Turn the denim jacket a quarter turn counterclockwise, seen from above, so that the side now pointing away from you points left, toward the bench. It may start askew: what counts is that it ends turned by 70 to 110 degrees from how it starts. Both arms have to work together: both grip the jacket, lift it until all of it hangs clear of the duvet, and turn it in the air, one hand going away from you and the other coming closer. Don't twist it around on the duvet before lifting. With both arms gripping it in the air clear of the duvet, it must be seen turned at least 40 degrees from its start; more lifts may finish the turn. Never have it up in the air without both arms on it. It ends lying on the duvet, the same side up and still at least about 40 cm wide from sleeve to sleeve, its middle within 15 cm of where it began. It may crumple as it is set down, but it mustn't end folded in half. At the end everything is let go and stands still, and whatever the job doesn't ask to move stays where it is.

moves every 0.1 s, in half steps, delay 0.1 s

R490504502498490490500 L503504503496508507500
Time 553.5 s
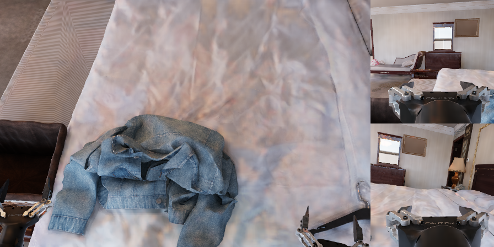C554 R585679321527506596596490474102e549677160 L400680343496502600600498504101e407666178

R481506507495478481500 L504506509489514513500
R481510505492474475500 L500506510488516517500e404456514
R481512505491474473500 L504504509488518517500e399450517
R481512505491474473500 L508510508486520518500
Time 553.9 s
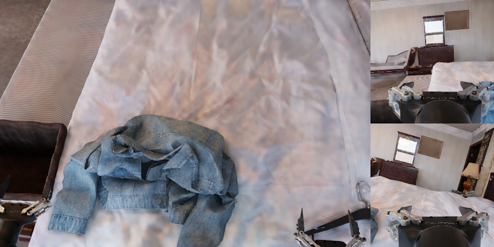C554 R580680323510507599596474492102e559674159 L401682345507510599599509492101e396662180

R481512507491474473500 L504506509488518517500
R481510507491474473500 L500506510488516517500
R481508505491472473500 L500508510488516517500
R483508506494472475500 L502506510488518517500
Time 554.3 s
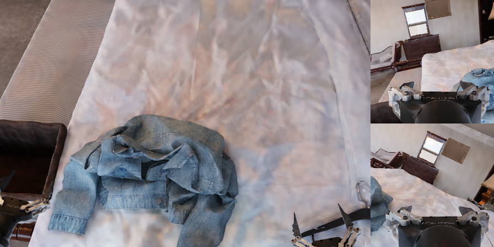C554 R576682324492513599589456513102e572668160 L402684347518521596596520478101e383655184

R483508506494474475500 L502506510488518517500
R483510506491474473500 L500506510488516517500
R481506507493472473500 L502508510488516517500
R484504508493472473500 L502506510488516517500
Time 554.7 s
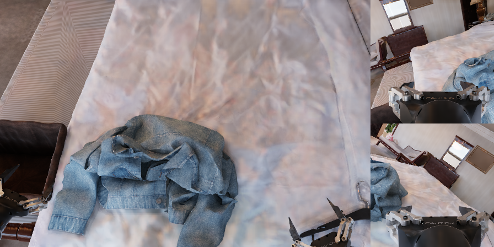C554 R571684325476521595575442532102e584662164 L403685349527532591589528464101e373650190

R484506508493474473500 L500506510488516517500
R484504508493474473500 L500506510488518517500
R481508507494474475500 L502506510488518517500
R482506509494472475500 L500506510488516517500
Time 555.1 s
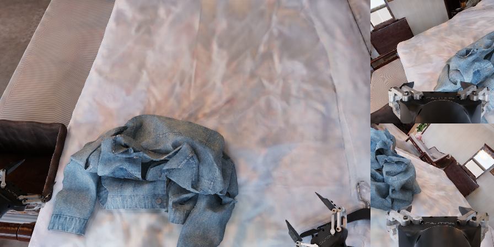C554 R567685326463531588556432548102e596655171 L404687350533544583579535450101e365644198

R481508507491472473500 L500508510488516517500
R482506509493474473500 L501508512488518517500
R480506509494472475500 L501508512488518517500
R480508509494472475500 L501506512488518517500
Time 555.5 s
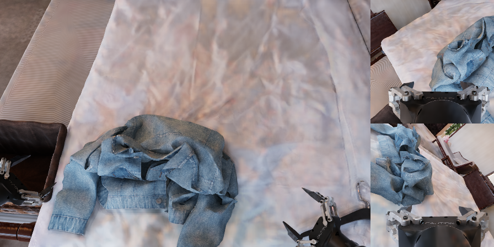C554 R562687327453544576532428561102e606649180 L405689352537556574567539437101e357637208

R484506510495474472500 L501508512486518518500
R480504509493472473500 L499506513486518520500
R480502509494472475500 L501506512488518519500
R483500513496474474500 L501508512488516517500
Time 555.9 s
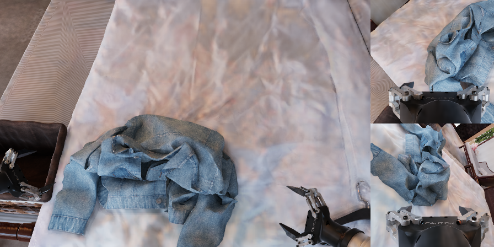C554 R558690328448557563505428569102e613645192 L406690354538568563553540425101e352631220

R483502513496474474500 L501508512488516517500
R481498515496472474500 L501506512488518517500
R479496516496474476500 L501506512488518517500
R480496517496474476500 L499506513488516517500
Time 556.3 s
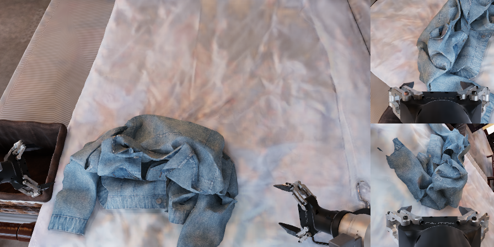C554 R554692329449570550477433571102e614648205 L407692356537578551537538415101e348624233

R479498514496472476500 L501506512488516517500
R477496516496474476500 L501508512488516517500
R479498514494474477500 L501508512488516517500
R477500514494472477500 L501506512488518517500
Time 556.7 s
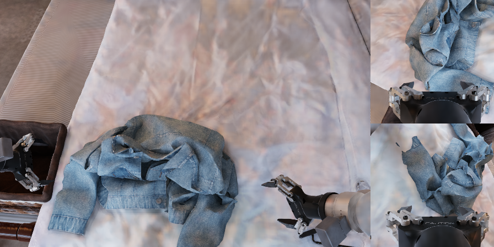C554 R550693330454582535452444567102e613651220 L407694358532586539522533408101e348618246

R479500516496472476500e501480578 L501506512487518516500
R477500514496472476500e503468578 L501506512489516515500
R484500510494474475500 L501506512490516517500
R478502512494474475500 L503506512488518517500
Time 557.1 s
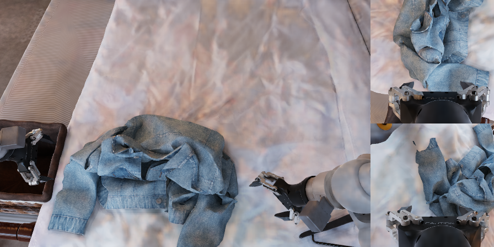C554 R547694331464590523430458558102e612649236 L408695359525593527506527404101e349613258

R476502512496472474500e490468577 L503508512488518517500
R476502512494472477500e501436576 L501508512488516517500
R484500512494472475500 L500510510486516518500
R486502512496476476500 L500508510487516516500
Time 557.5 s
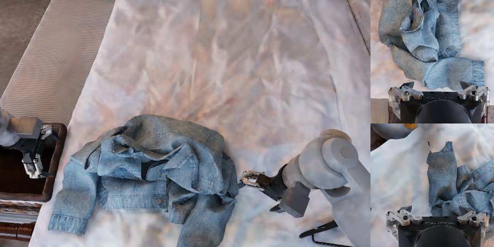C554 R542696333477597512414474544102e610641250 L409696361516597516491517402101e353607271

R484500510497480480500 L500508508491514513500
R487502507496482483500e490436552 L498508507493510512500
R490500509496484484500e487440549 L500508506492510510500
R492500508496484484500 L501506506492510510500
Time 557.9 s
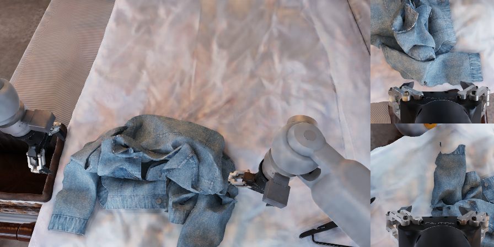C554 R539697334489599507406487533102e607630262 L409697363509599509481510402101e357603280

R487500507496484484500 L500506506492510510500
R491502504498488490500e485454533 L501504504494508508500
R497498505501496496500e495468514 L498504500
R505496503 L498504499
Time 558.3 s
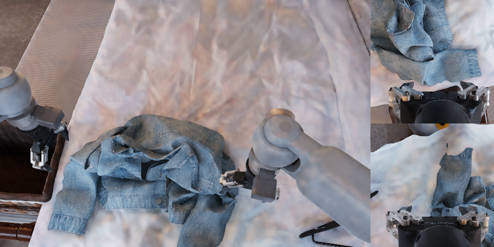C554 R537697335495600504403494525102e605623268 L409698364504600504476505403101e360601285

L498504499
hold
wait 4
R477510508498500499500 L508510523
R458518515 L517518541498500500500
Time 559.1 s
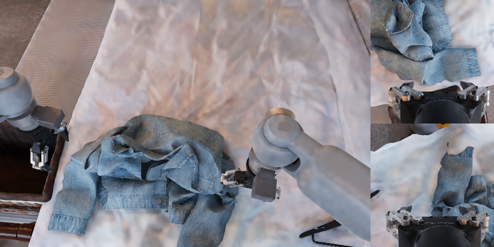C554 R536697336496600504404495526102e604622269 L410699365504600504476505403101e362601287

R452520514 L517518543
R473514507e484464525 L506510525
R479512505e485450524 L505508519499498502500
R486504512 L510508522
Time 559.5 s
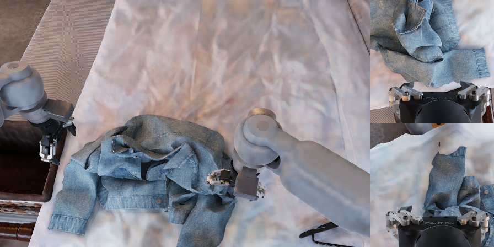C554 R529701337496600504403495526102e599620275 L412702371503600503476503403101e367600294

R477506508 L510508522
R479508505498500499500e479470524 L505506519
R483508504e481458521 L506504517e517486516
R490504509 L508504515e518486516
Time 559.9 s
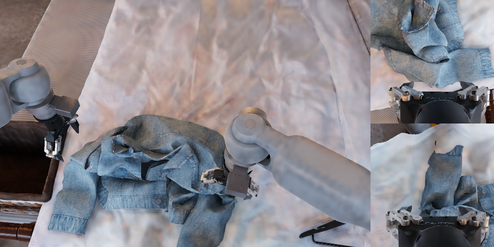C554 R525702338496600503403496526102e596614278 L414704375503600502476503403101e370599298

R489504507 L503502514
R487506505e483470515 L504502516
R486506503e483460515 L505502513
R499500504 L503502505
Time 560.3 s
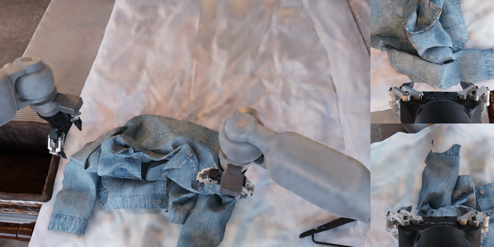C554 R523703339496600503403496526102e594610281 L414704378502600502476503403101e372598300

hold
hold
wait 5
R499522496498500499500 L507522494499500502500
R500544492497500495500 L512544489497500503500
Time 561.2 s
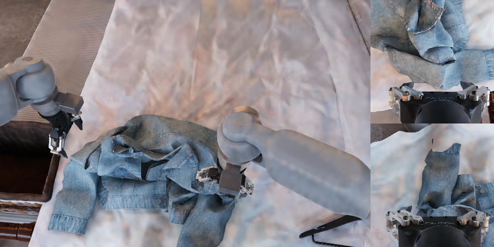C554 R523704340497600503403496526102e593608282 L415706378502600503476503403101e374599302

R503566489497500495500 L515564484495502503500
R501572489497500497500e483518515 L509570485
R503556489e484508512 L505554486
R505554495497500497500 L500556492
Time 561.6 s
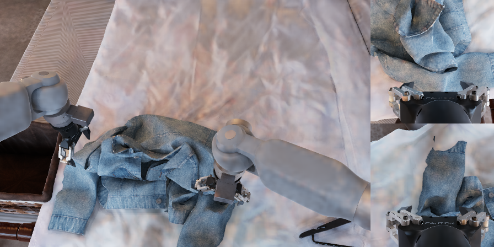C554 R523717338499600501403499526102e590612284 L418718375501600501475501403101e377603305

R502566500 L501566498
R500560494 L499556494497500503500
R500556494 L497552495
R500558500 L499556502
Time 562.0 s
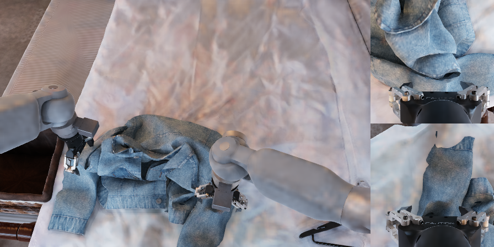C554 R523728338500600501403500526102e588617286 L418729376500600500475500403101e379607308

R503558495 L497554497
R503548495 L496544499
R501540498 L498538500
R499536496 L498534499
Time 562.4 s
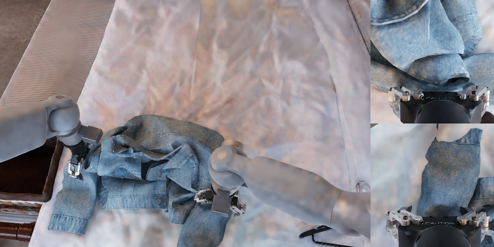C554 R523737338500600500403500526102e586622286 L418739375500600500475500403101e382611310

R499526496e497526497 L500522498
R501522498e499524496 L500518500
R500520498 L500518502
R501520498 L500520498
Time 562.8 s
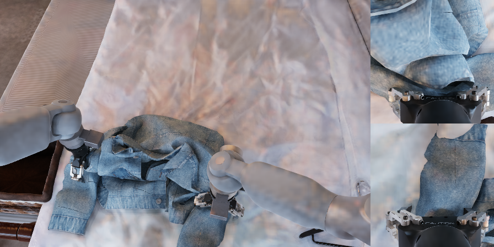C554 R523742338500600500404500526102e585626286 L418743376500600500476500403101e383613311

R500516498 L499518496
R501516498 L499520494e512498507
R500518498 L499522494e513498509
R501518498 L494520493
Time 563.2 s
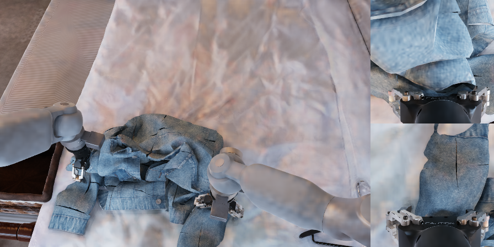C554 R523745338500600500404500526102e584627286 L418746376500600500476500403101e385614312

R499512496500498500460 L495514495500500500460
R499506496500498500460 L494510493500500500460
R499502496500500500460 L494506493498500500460
R500504492498500500460 L495506497499500502460
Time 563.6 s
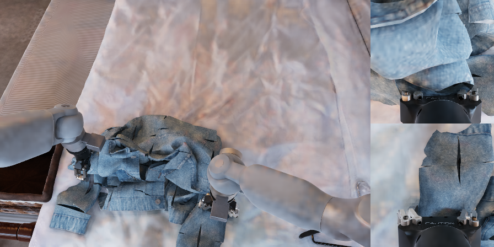C554 R524745339501600501403500526069e584628286 L418746376501600500476500403069e385614312

R500506492498500500460 L495504497500500502460
R498506490498500500460 L493504496500500502460
R498506490498500500460 L493504496500500502460
R498506490498500500460 L493502498500500502460
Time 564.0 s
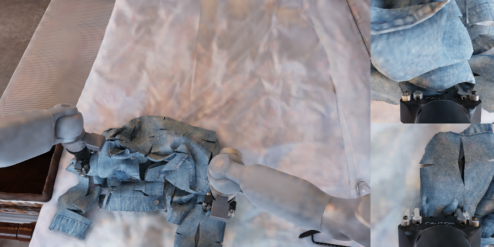C554 R524745339501600501403500526054e584627286 L419746375501600500476500403044e385614312

R500506490 L493502498500500502460
R500506490 L493502498500500500460
R498506492 L495502497
R498506492 L493502498e507500504
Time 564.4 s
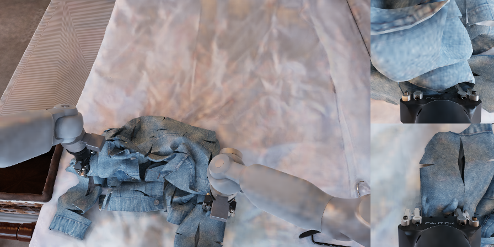C554 R524745339501600501403500526053e584627286 L419746375501600500476500403043e385614312

R500506492 L493502498e507500504
R500506492 L495502497
R498506492 L496502499
R498506492 L496502499
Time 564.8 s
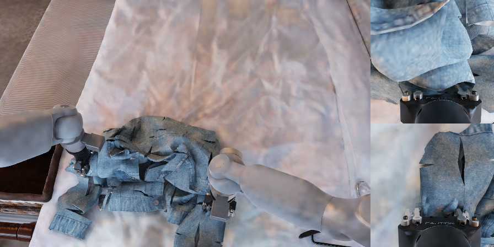C554 R524745339500600501403500526053e584627286 L418746375501600500476501403043e385613312

R500506492 L498502499
R500506492 L498502499
R498506492 L498502499
R498506492 L498502499
R500506492 L498502499
R500506492 L498502499
R498506492 L498502499
R498506492 L498502499
R500482492 L498478499
R500458492 L498454499
R500434502 L503432503
R503422514 L509424510500500498460
